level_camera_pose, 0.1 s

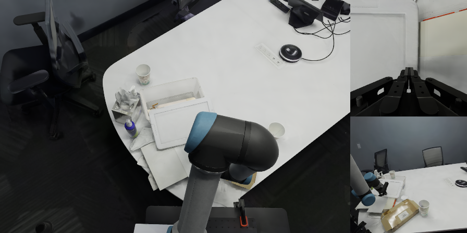R 116 1208 503, -13 90 42, 23 44 -87, 1. Camera 1310, 0 89 46, 100 0 0
R529802376487590542523544413001

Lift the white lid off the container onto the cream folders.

R529804376486589543523545414035
